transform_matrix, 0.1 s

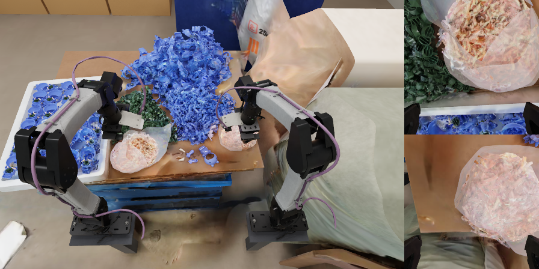R 321 -205 584, 7 2 -100, 99 11 7, 89. L 314 260 612, 15 -2 -99, -99 8 -15, 88. Camera -192 -11 1335, 55 -3 -83, -2 -100 3
right matrix: -0.107 0.992 0.070 0.321 0.994 0.106 0.022 -0.205 0.014 0.072 -0.997 0.584; gripper: 0.089
left matrix: -0.078 -0.985 0.153 0.314 -0.997 0.075 -0.023 0.260 0.011 -0.154 -0.988 0.612; gripper: 0.088

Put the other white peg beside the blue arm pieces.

right matrix: -0.101 0.989 0.105 0.315 0.995 0.098 0.027 -0.226 0.017 0.107 -0.994 0.598
left matrix: -0.079 -0.986 0.150 0.314 -0.997 0.076 -0.022 0.260 0.011 -0.152 -0.988 0.612; gripper: 0.089
